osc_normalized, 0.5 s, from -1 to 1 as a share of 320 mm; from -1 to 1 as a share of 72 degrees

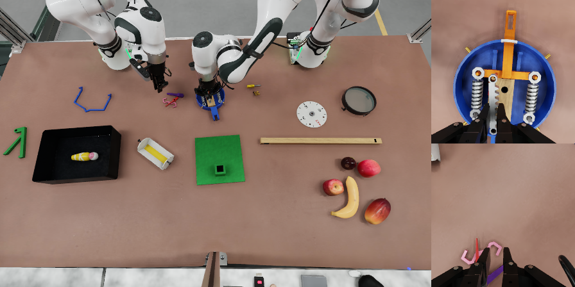R 240 -267 104, 17 -20 -97, -72 -70 1, 21. L 256 -24 56, -1 1 -100, -30 95 1, 12. Camera 819 26 939, -33 -2 -94, 0 100 -2

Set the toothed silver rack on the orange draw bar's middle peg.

[0.000, 0.000, 0.000, 0.000, 0.000, 0.000, 0.53, 0.000, 0.000, -0.019, -0.002, 0.000, -0.006, 0.99]
